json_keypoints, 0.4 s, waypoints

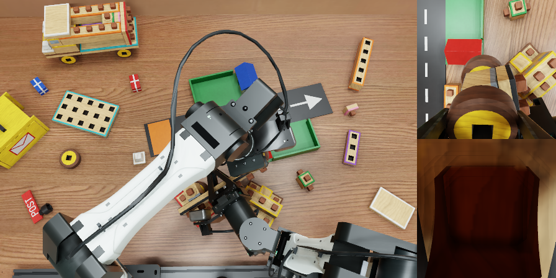R 225 21 140, 87 49 -10, -10 37 92, 27. L 246 -52 224, 15 -34 -93, -97 -24 -7, 51. Camera 31 40 899, 34 -1 -94, -2 -100 0
{"right": {"points": [120.6, -37.1, 151.4, 227.2, 12.5, 117.7, 222.4, 29.9, 161.6]}, "left": {"points": [227.7, -11.7, 335.2, 211.5, -60.7, 221.2, 280.0, -43.7, 226.2]}}

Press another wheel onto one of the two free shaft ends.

{"right": {"points": [120.4, -36.7, 151.5, 225.8, 17.6, 130.2, 223.9, 24.9, 148.7]}, "left": {"points": [228.1, -12.3, 331.7, 231.8, -56.0, 218.9, 261.2, -48.7, 221.2]}}
